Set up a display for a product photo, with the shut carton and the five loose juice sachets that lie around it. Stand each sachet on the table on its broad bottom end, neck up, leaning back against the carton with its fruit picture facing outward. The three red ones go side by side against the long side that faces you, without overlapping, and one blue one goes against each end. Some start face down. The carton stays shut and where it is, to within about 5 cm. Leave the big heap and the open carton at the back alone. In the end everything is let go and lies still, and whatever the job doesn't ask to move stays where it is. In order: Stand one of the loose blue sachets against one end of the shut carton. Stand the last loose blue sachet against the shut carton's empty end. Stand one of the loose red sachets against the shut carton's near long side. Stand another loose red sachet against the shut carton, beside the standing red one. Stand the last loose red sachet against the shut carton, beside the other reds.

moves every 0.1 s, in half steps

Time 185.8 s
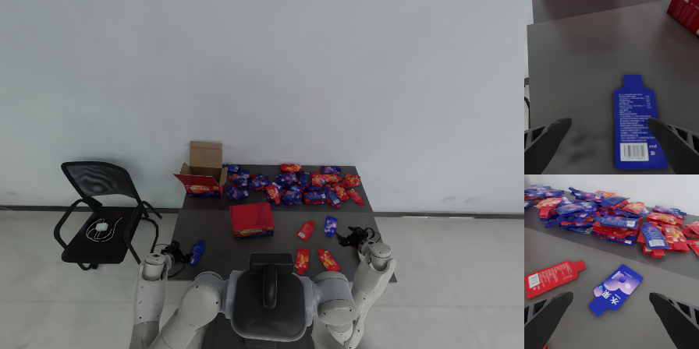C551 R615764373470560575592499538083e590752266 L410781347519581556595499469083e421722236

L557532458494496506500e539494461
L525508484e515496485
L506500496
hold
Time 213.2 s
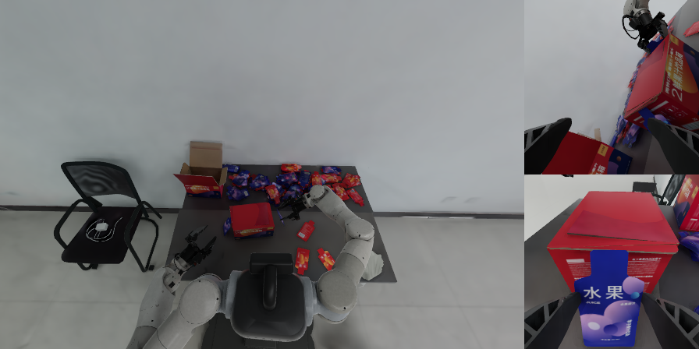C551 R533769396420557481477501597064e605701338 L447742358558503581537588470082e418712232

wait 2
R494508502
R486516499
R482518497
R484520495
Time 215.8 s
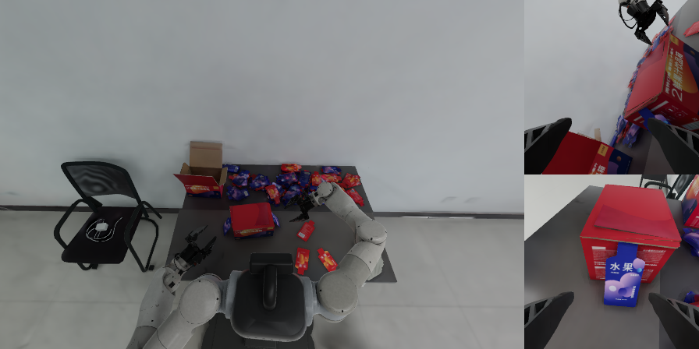C551 R544763393426564480472497596082e613695334 L447742358558503581537588470082e418712232

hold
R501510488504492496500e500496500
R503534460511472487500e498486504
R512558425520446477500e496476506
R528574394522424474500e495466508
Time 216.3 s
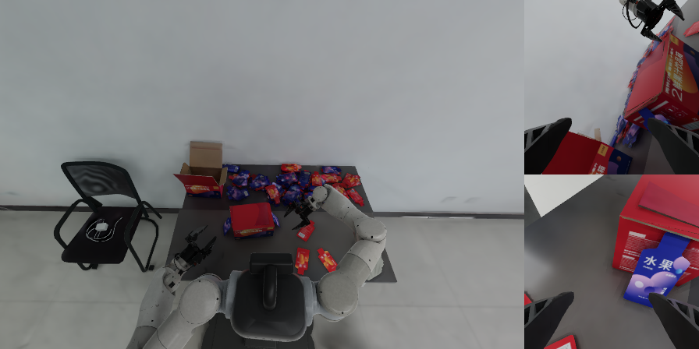C551 R547772381442575468444492583082e612691335 L447742358558503581537588470082e418712232

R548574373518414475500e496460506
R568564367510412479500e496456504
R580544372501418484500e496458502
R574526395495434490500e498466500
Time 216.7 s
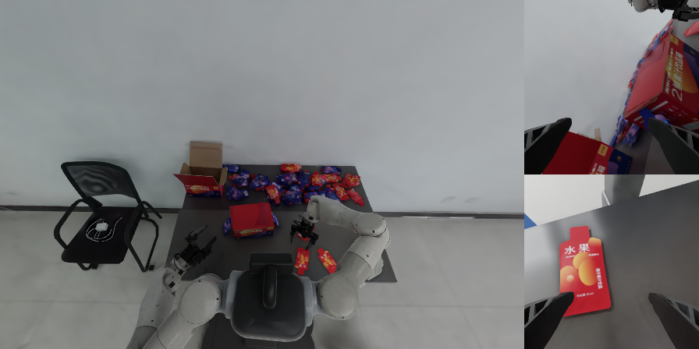C551 R561784355480583449406498534082e611684336 L447742358558503581537588470082e418712232

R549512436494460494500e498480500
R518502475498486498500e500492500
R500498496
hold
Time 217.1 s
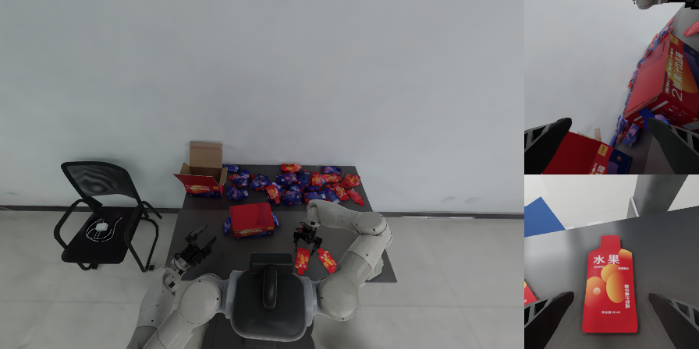C551 R566785350488583445403501523082e611682336 L447742358558503581537588470082e418712232

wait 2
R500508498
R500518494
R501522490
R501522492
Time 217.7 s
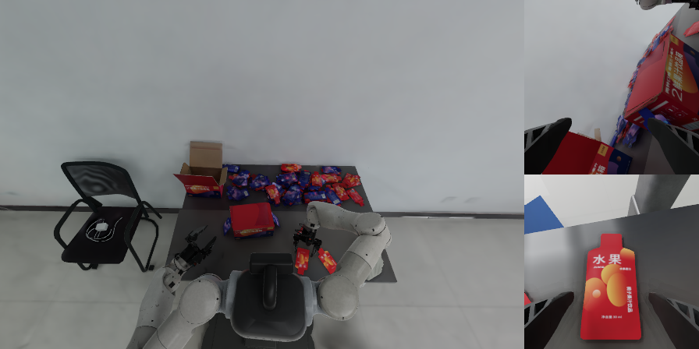C551 R566788348488583445403500522082e611683336 L447742358558503581537588470082e418712232

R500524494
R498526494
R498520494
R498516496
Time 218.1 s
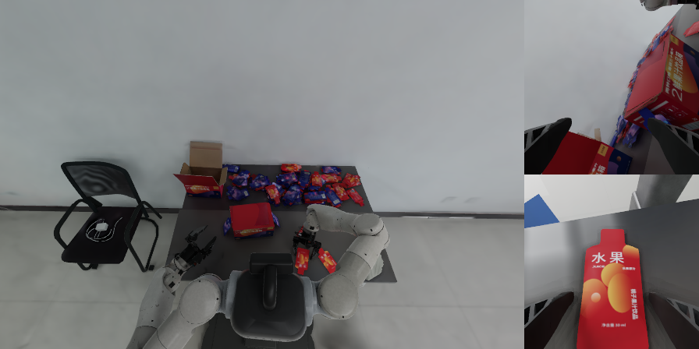C551 R566793347487583445403500523082e611686336 L447742358558503581537588470082e418712232

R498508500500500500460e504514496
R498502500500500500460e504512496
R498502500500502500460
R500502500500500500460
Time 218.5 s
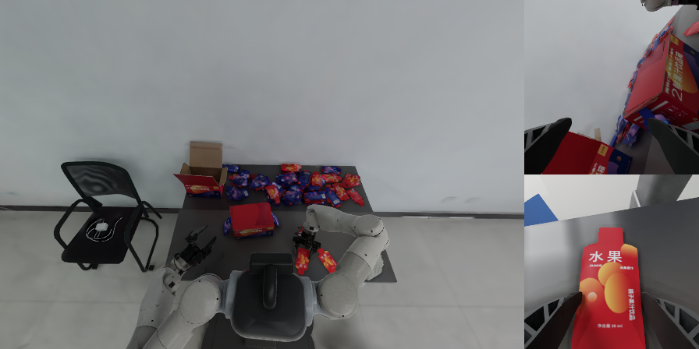C551 R565793347488583445403500523064e611687336 L447742358558503581537588470082e418712232

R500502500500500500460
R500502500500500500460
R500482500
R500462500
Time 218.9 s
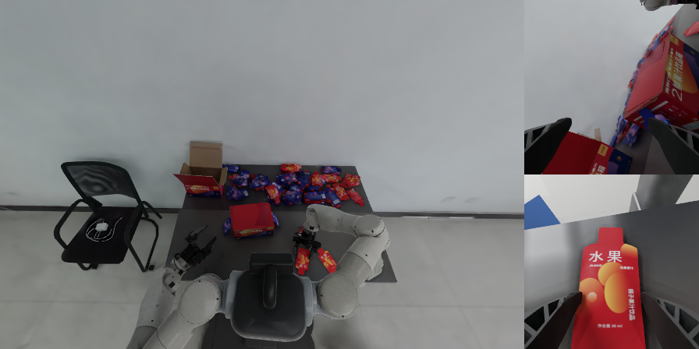C551 R565791347488583445403500522064e612686335 L447742358558503581537588470082e418712232

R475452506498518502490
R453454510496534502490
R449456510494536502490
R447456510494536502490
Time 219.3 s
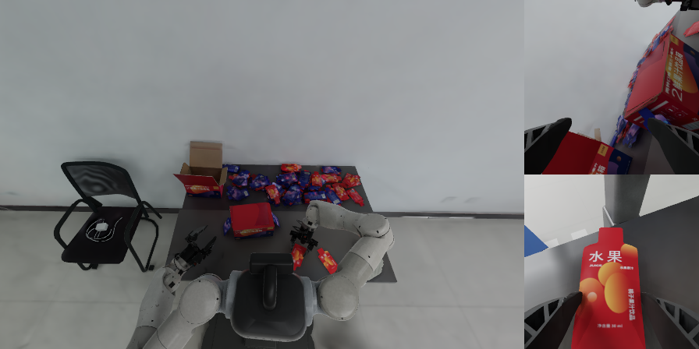C551 R556782348474580446411501545064e613682334 L447742358558503581537588470082e418712232

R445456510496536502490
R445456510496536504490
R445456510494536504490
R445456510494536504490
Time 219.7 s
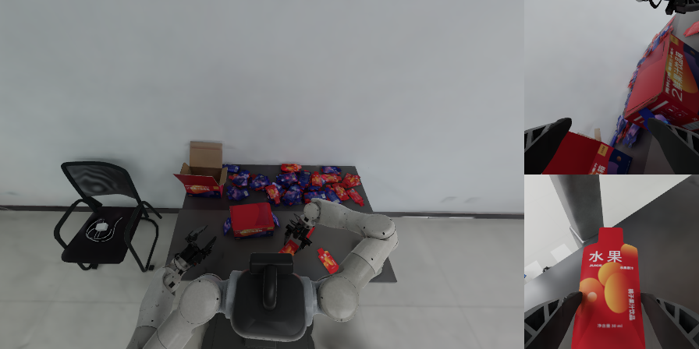C551 R544773350458577452427502568064e615679331 L447742358558503581537588470082e418712232

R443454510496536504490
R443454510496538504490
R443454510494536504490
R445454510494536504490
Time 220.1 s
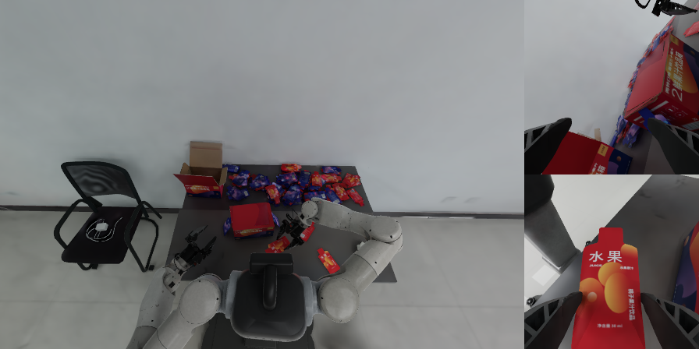C551 R532764352445574463449505586064e617677329 L447742358558503581537588470082e418712232

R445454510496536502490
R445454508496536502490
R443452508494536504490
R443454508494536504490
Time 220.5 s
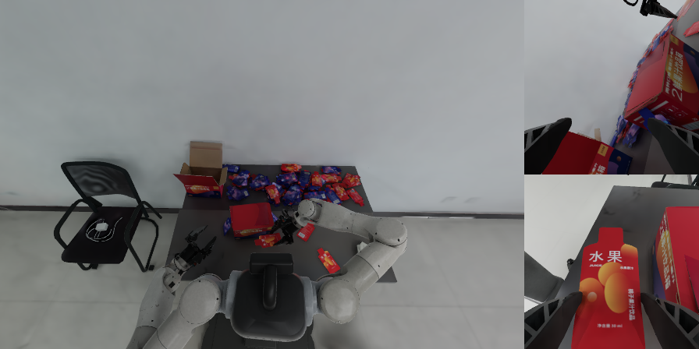C551 R521755355435572477476509597064e619675326 L447742358558503581537588470082e418712232

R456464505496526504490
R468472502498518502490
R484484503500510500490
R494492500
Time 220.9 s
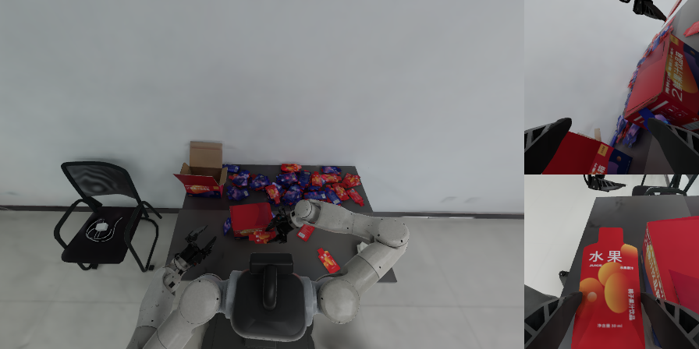C551 R515750355432572483487510599064e619674326 L447742358558502581537588470082e418712232

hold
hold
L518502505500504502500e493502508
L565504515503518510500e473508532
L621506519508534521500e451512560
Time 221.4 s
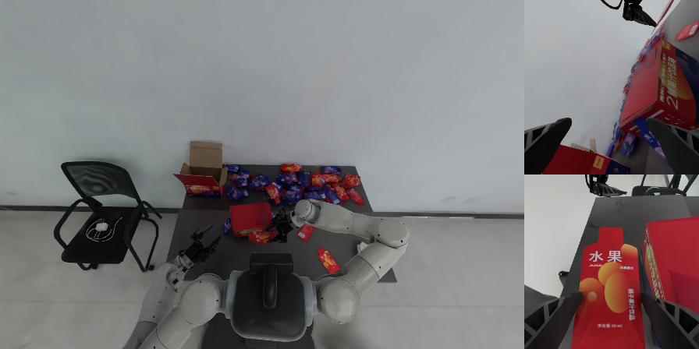C551 R515750355432572484487510599064e619674326 L453743359563505578532589469082e416712235

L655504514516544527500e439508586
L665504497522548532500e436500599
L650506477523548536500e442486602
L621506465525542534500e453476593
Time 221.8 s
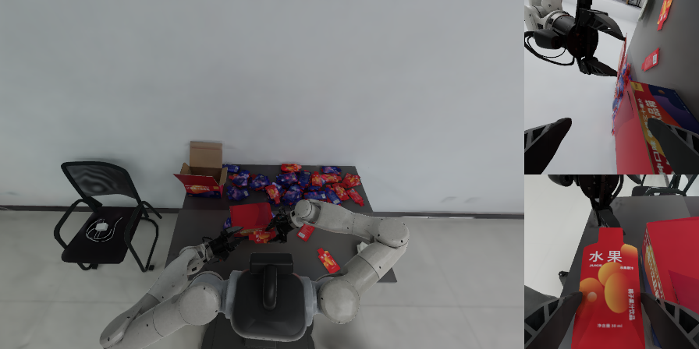C551 R515750355432571484487510599064e619674326 L486746359583514554499597477082e402712255

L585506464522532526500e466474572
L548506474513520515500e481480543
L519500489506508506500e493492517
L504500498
